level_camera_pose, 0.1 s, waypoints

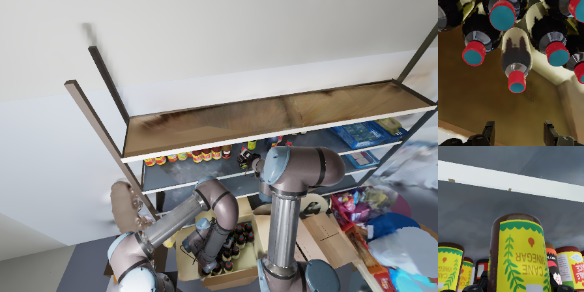R 127 904 743, -36 55 76, -91 -1 -42, 60. L 22 1360 291, 47 76 -44, 68 0 74, 56. Camera 992, -2 73 68, 100 2 0
R532726436464555576409499458060 L505840323547576456568500574056

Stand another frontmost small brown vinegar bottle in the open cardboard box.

R532723421465555576409500458021 L500813325547577456568500573057
